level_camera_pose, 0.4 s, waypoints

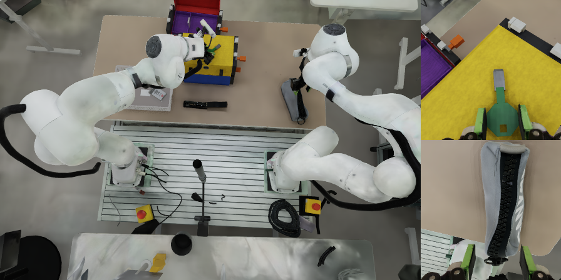R 408 1017 452, 3 98 -17, 98 1 21, 50. L -7 953 608, 52 74 43, 64 0 -77, 35. Camera 1164, 0 98 22, 100 0 0
R602754363503598483598501521050 L498738402552574543564500423035

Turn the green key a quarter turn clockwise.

L498732402552574543564500423000
